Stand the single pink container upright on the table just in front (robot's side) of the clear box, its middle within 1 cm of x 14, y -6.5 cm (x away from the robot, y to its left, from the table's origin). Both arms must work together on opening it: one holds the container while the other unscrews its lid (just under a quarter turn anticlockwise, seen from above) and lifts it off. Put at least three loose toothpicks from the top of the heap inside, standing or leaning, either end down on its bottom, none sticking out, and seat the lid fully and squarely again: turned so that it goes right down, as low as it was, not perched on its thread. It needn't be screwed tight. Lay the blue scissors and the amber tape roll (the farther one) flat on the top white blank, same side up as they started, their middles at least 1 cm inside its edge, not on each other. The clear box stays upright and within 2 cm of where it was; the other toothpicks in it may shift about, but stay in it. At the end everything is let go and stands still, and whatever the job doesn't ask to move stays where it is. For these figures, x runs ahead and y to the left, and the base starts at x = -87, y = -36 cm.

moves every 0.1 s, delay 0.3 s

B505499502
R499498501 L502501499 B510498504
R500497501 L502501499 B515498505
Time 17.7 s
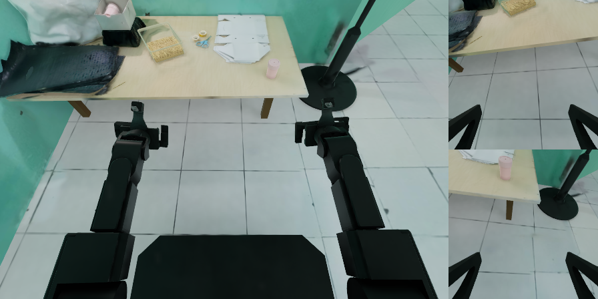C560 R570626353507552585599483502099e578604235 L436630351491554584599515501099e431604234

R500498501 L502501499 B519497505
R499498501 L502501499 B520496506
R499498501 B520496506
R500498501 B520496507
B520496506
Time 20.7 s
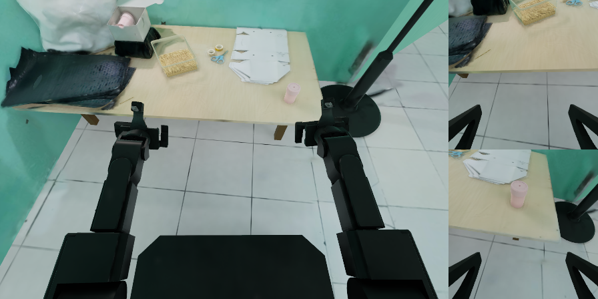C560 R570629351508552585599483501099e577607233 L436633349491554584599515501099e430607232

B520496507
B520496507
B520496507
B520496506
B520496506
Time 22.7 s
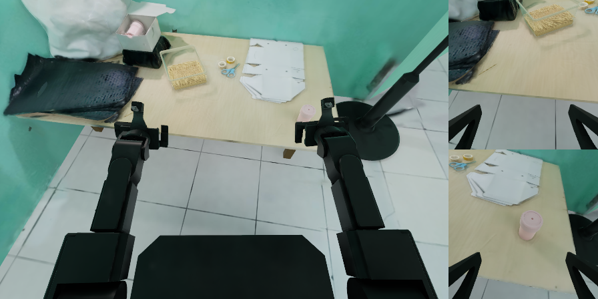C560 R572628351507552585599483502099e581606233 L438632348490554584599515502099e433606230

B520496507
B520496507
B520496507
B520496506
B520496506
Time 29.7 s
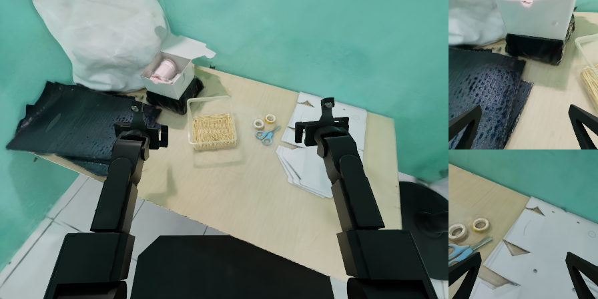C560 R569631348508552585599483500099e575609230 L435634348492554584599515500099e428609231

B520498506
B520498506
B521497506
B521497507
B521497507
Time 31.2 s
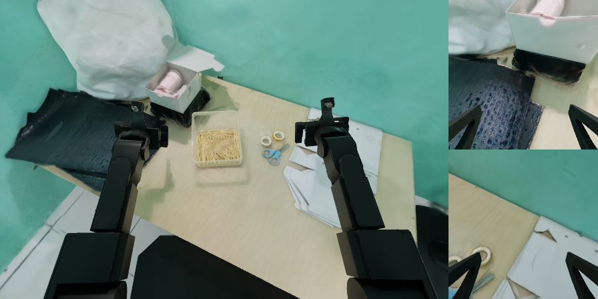C560 R575631349506552585599483503099e585609231 L441634345490554584599515502099e437609228

B521497506
B520498507
B520498507
B520498507
B516498505
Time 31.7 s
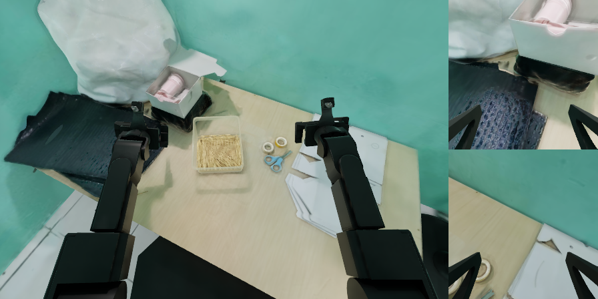C561 R572629349508552585599483501099e579606231 L438632348491554584599515501099e432607230

B511499502
B506499501
hold
hold
hold
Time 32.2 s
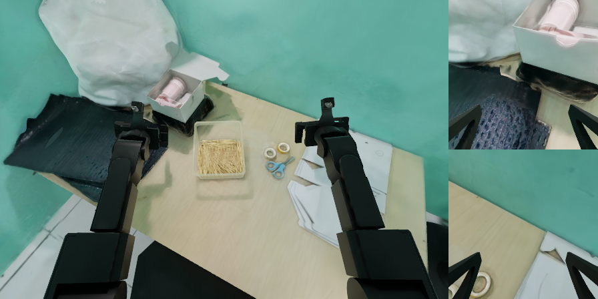C560 R574625354507552585599483502099e582603236 L440629352490554584599515501099e435603234

hold
R495506499493503502466
R491513497486507505466
R485510501486508507480
R484508503487507507500
R489513501486507506500
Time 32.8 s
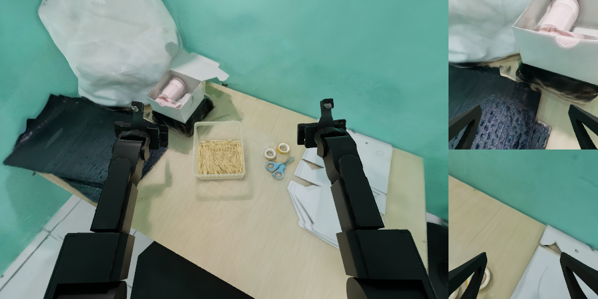C560 R574628352509559580599484500076e581603237 L440629352490554584599515501099e435603234

R491516498484508505500
R489516499484508506500
R487514501485508507500
R488515500485508506500
R488516499484508506500
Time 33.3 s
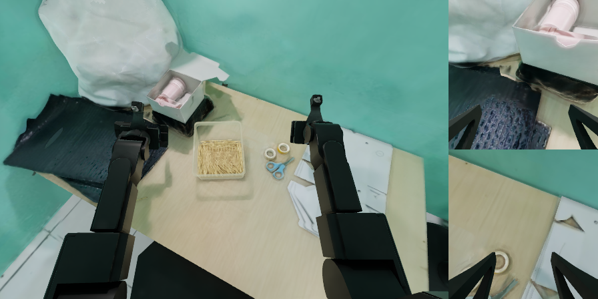C560 R568634350512580559599493489064e572604245 L440629352490554584599515501099e435603234

R488517498483508506500e493494524
R488517499484508506500e495493525
R490511501491503503500
R490510499491503503500
R488512496489504504500
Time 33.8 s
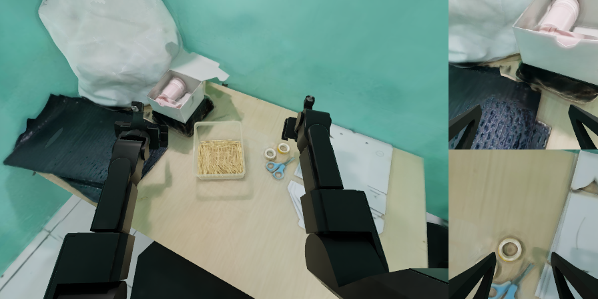C560 R563641349510594532597499474064e565602255 L440629352490554584599515501099e435603234

R488510500490503504500
R493505501494502503500e503495512
R496506500495503502500e505495510
R497507498493502501500
R499507500492503501500
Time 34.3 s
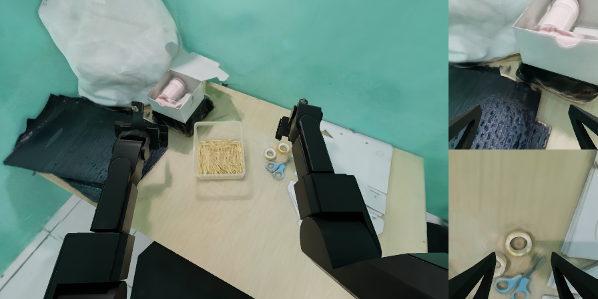C560 R559645348505599516595500468064e564600262 L440629352490554584599515501099e435603234

R498506501493503502500
R496506500494502502500
R498505499496502501500
R498503500
R497501501e503498503
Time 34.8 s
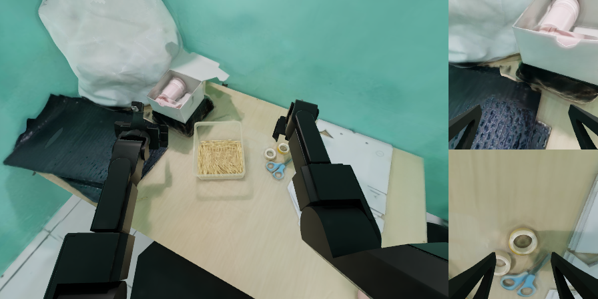C560 R557648347503600505593499464064e564598267 L440629352490554584599515501099e435603234

R497500501
hold
R503500501
R502500501
R502500501
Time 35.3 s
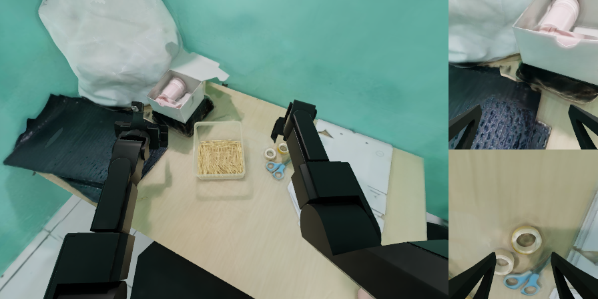C560 R556649346502600503593500462064e564597268 L440629352490554584599515501099e435603234

hold
hold
hold
hold
hold
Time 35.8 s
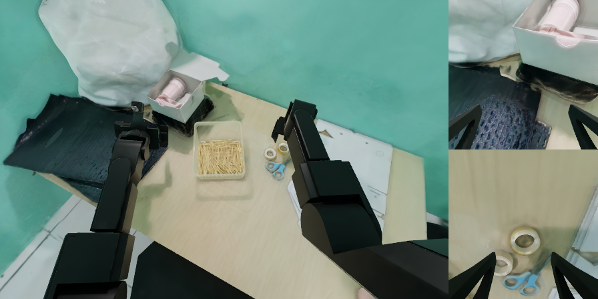C560 R556649347502600503593499462064e564597268 L440629352490554584599515501099e435603234

hold
R500508499
R500514498
R499516495
R498512496499500502500
R498510498
R499510500e505498503
R499507500e506498504
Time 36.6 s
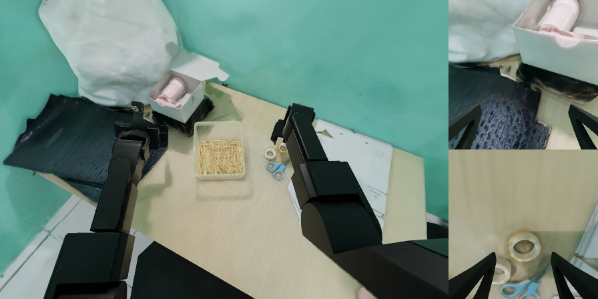C560 R556653347503600503593499463064e564597269 L440629352490554584599515501099e435603234

R503505501
R501506500
R500508498
R501508498
R500505498
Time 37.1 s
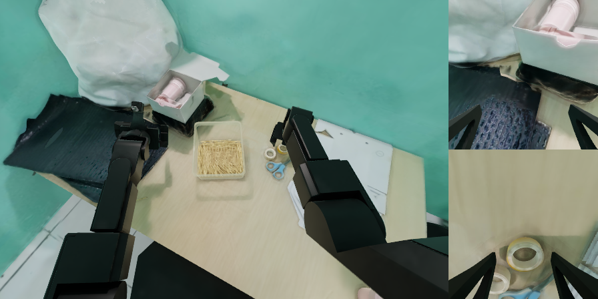C560 R556656347502600503593500463064e566596270 L440629352490554584599515501099e435603234

R500503498
R500503498
R500503498
R500503498
R500503498
R500503498
R500503498
R500503498
R500503498
R500503498
R500503498
R500503498
R500503498499500500461
R500503498499500500461
R500503497499500500475
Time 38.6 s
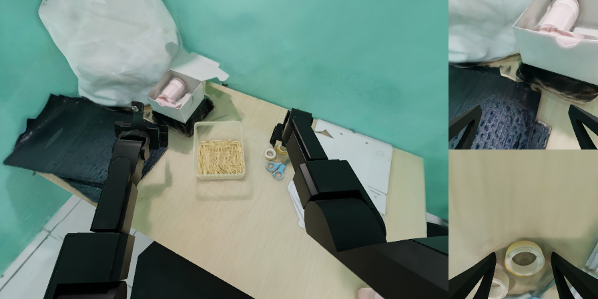C560 R557658347501600503593500463064e566596270 L440629352490554584599515501099e435603234

R500501498500501499485
R500502498500501499485
R499502498500500500485
R500487498
R501472497
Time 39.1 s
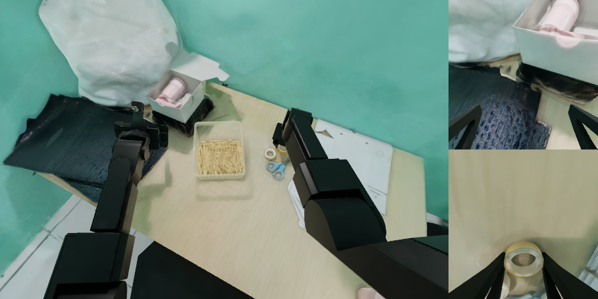C560 R556658347501600503593500463041e566596270 L440629352490554584599515501099e435603234

R515471497503501500490
R529474498505502499490
R527483497503503498490
R526491494503503499490
R527493492503503501490e522502487
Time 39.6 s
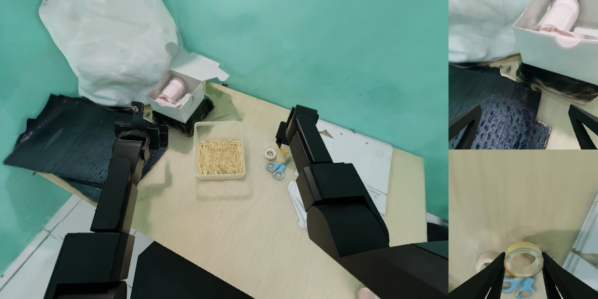C560 R559652344501600500592499461041e568597267 L440629352490554584599515501099e435603234

R535494488502504500490e527501483
R531494492502502497490
R521493494502502500490
R522493492503502502490
R535494489502503500490
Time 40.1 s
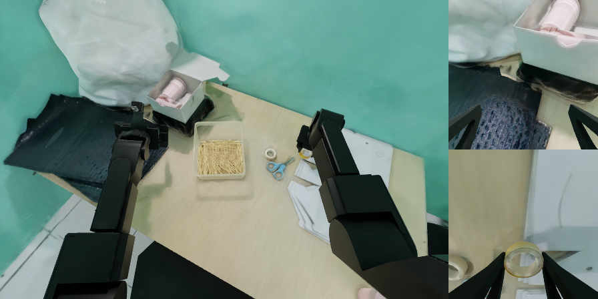C561 R573654333503600500590497457041e577602255 L438632346490554584599515502099e433607228

R529494491502503499490
R524493494502503500490
R525493493503503501490e522496489
R534494489502503500490e528494486
R531494491501501497490
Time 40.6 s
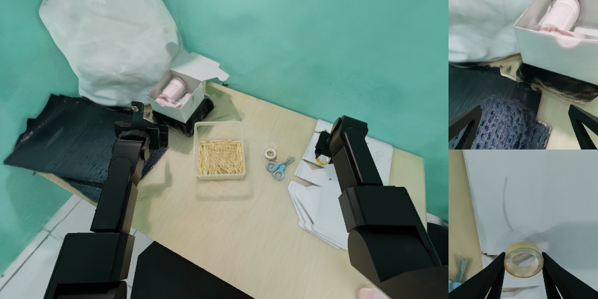C561 R586654327503600500588498453041e585601249 L438632346490554584599515502099e433607228

R517497495502501499490
R512498497503501501490
R516500494
R519499495502502499490e517494494
R510497499e515494498
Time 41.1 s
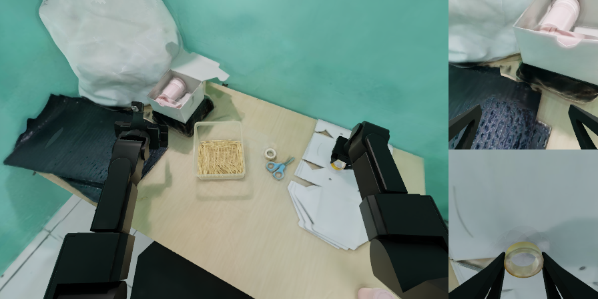C561 R597655322502600500586498449041e593600245 L438632346490554584599515502099e433607228

R504501500
R496506502
R496508500
R496508499
R496508500e505497503
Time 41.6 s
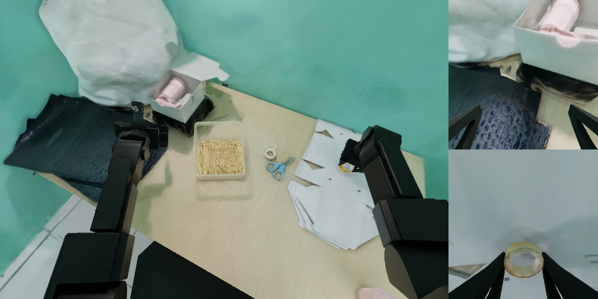C561 R604655321503600503585499447041e598598243 L438632346490554584599515502099e433607228

R495508501e506496504
R500506500
R502502501
R502503500
R502503500
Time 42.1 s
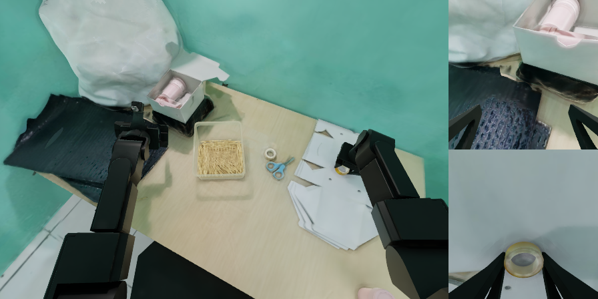C561 R602659320501600503585500448041e598598243 L438632346490554584599515502099e433607228

R502502500
R502502500
R502502500
R502502500
R502502500
R502502500
R502502500
R502502500
R502502500
R502502500
R502502500499500500522
R502502500499500500522
R502502499499500499517
R502502498
R501502498
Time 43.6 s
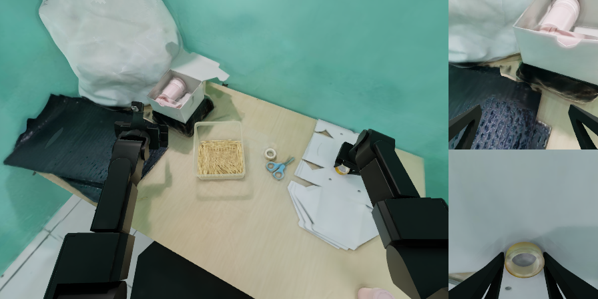C561 R602659321501600503585500448052e598597243 L438632346490554584599515502099e433607228

R501502498
R501502498
R498486498
R494471498
R479473505503498499531
R463481512506497499531
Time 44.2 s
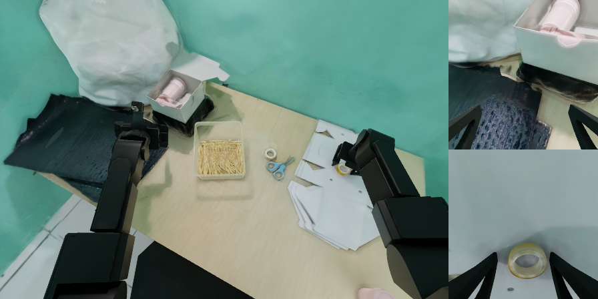C561 R603659320501600501585499447061e599597244 L438632346490554584599515502099e433607228

R455489509505497501518e491504504
R449494506504496503500e489504504
R454494505503495501500
R453494507504497501500
R461494507504497502500
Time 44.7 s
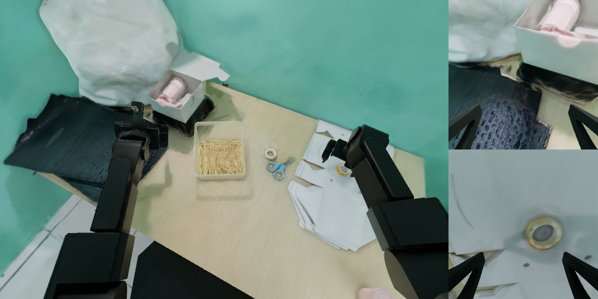C561 R594654319504600500584497446091e597598243 L438632346490554584599515502099e433607228

R462493506504497502500e491502507
R462493505503499501500e492501509
R454492507503496501500
R466490510504497502500
R460489512505497503500
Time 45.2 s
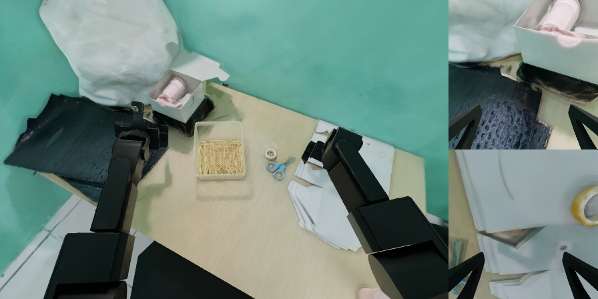C561 R578655318505600500584496446091e592600245 L438632346490554584599515502099e433607228

R460488512505498502500
R452489512505497503500e484501515
R461489511504498503500e491498515
R471488511504497502500
R474489510504498502500
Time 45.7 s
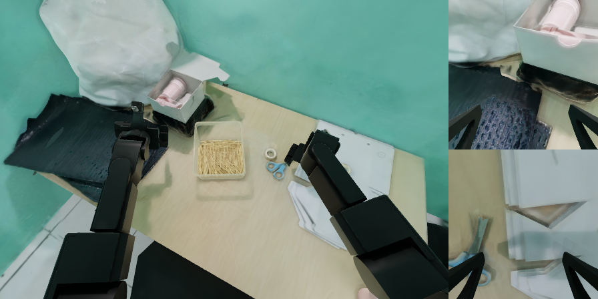C561 R565657317506600500585495447091e586602247 L438632346490554584599515502099e433607228

R470491509504498502500
R471491509504498502500
R478490510504499502500e498496514
R482491509503499502500e502494515
R487490510503497500500
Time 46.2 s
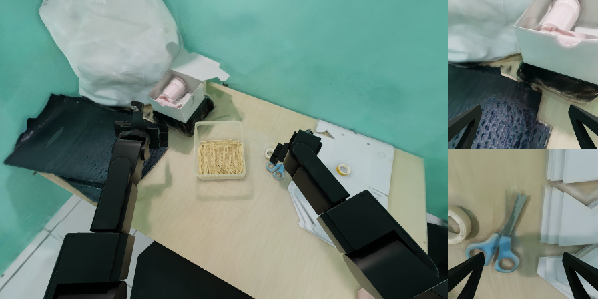C561 R554656317505600502586496449091e582602251 L438632346490554584599515502099e433607228

R491491509503499500500
R489493507
R486492507503499501500e500496511
R487491508503499502500e501495511
R491490509503497501500
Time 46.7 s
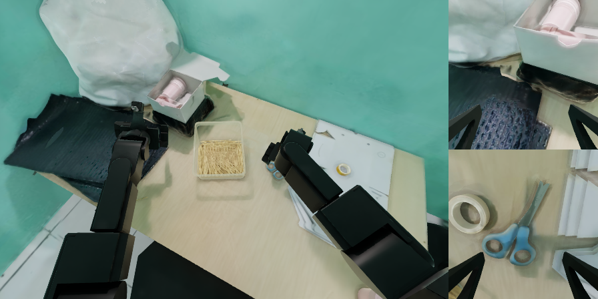C561 R549656318505600502586497449091e581601254 L438632346490554584599515502099e433607228

R498491509503499501500
R497491509503499501500
R496491508503500501500
R496490509503500501500
R496492507
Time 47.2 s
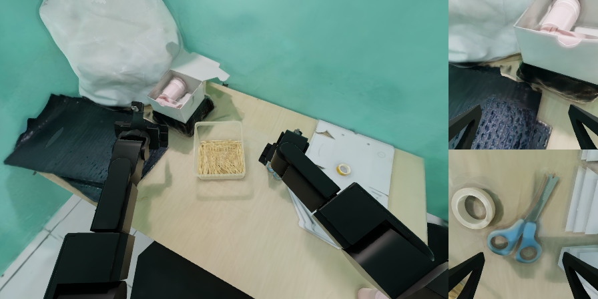C561 R546656317505600502586497449091e581600256 L438632346490554584599515502099e433607228

R496494505
R496496502
R497498501
R498499501
hold
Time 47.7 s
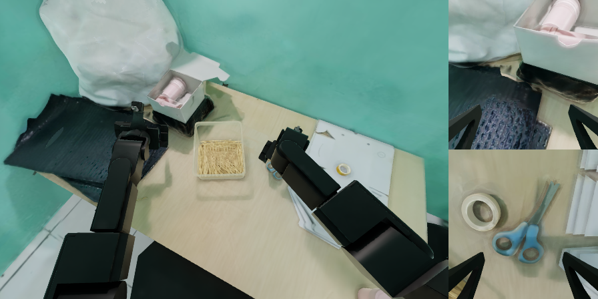C561 R546655319505600504586498449091e581600257 L438632346490554584599515502099e433607228

hold
R498504501
R497508501
R496512499
R497514496498502501500
R500515494497502501500e501499502
R500515494497501501500e503498503
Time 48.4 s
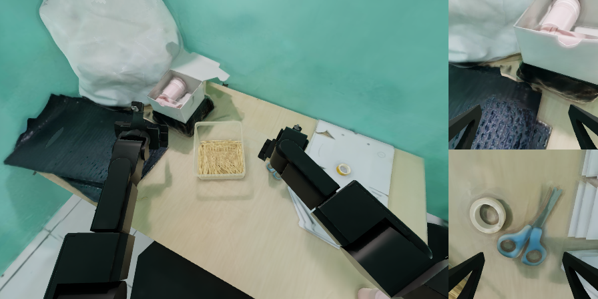C561 R545655321505600508587500450091e580600257 L438632346490554584599515502099e433607228

R505513496498499498500
R507512498
R506511497
R504508496497501499500
R503506496
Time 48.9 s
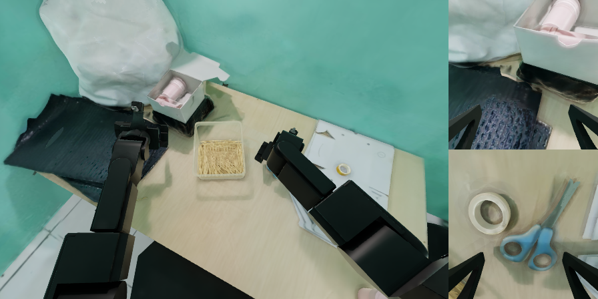C561 R543658321503600507586501450091e579600257 L438632346490554584599515502099e433607228

R503505498
R503505498
R503505498
R502504497
R501502498
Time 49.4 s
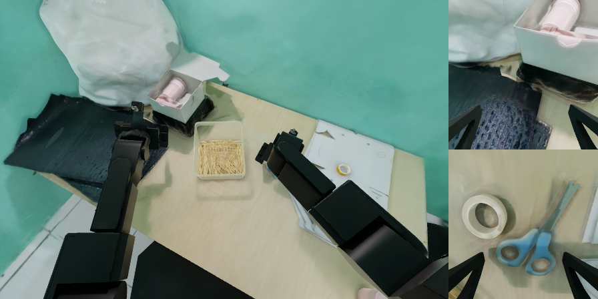C561 R544660321504600507587500450091e579600257 L438632346490554584599515502099e433607228

R500502499
hold
hold
hold
hold
R500500500500500500461
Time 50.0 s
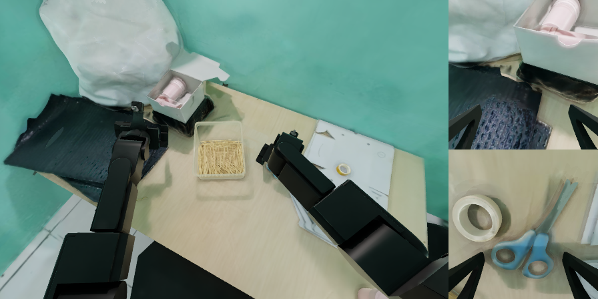C561 R545661320504600505586499449091e579600257 L438632346490554584599515502099e433607228

R500500500500501500461
R500500500500500500475
R500500500500500500485
R501500500500500500485
R500500500500500500485
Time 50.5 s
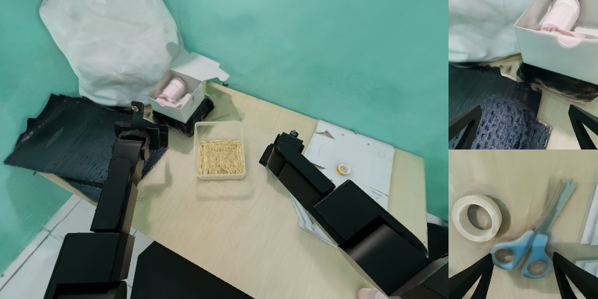C561 R545661320504600505586499449068e580600257 L438632346490554584599515502099e433607228

R501485499
R502470498
R514470495504496499490
R523477491505493500490
R520488486503495500490e535489493
R520498478501496500490e533490489
R522497478501492499490
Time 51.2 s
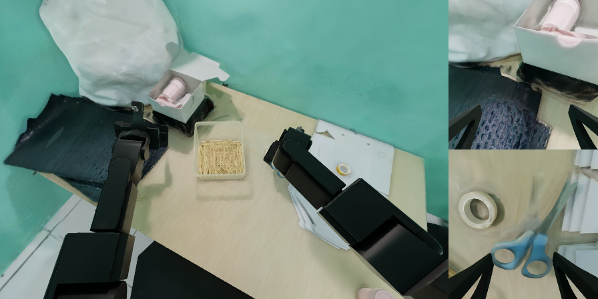C561 R549653318503600504586499449068e586598258 L438632346490554584599515502099e433607228

R527498474501493500490
R520500479500496500490
R519499480500497500490e524490485
R521497480501495501490e528487483
R531496476502494499490
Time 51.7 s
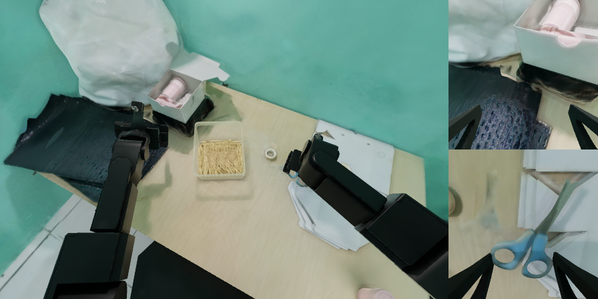C561 R562652309504600505590498456068e602593250 L438632346490554584599515502099e433607228

R520501476499496500490
R517499479499496501490
R521496481501495501490
R532496476502496499490
R521500477500497500490
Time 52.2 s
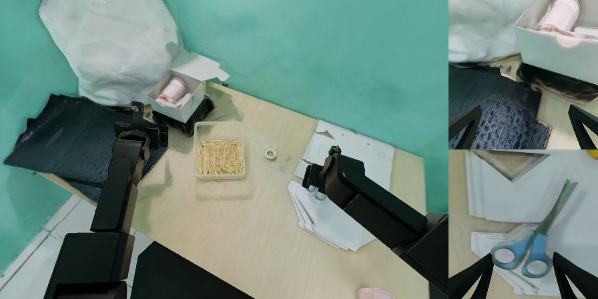C561 R573653299503600504593499462068e613588241 L438632346490554584599515502099e433607228

R515501483500497500490e515488484
R513501487501496501490e514488487
R519500486500496499490
R515503483
R506501491
